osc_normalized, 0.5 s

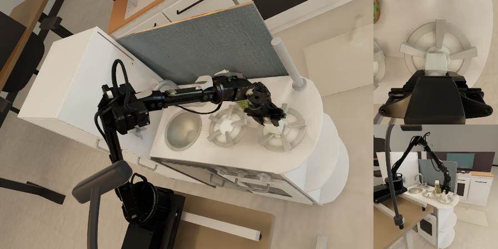R 279 -222 76, -2 2 -100, -7 -100 -2, 31. Camera 4 -500 700, 30 63 -72, 25 -78 -58

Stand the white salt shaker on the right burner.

[0.007, -0.005, -0.030, -0.004, -0.005, 0.000, 0.12]
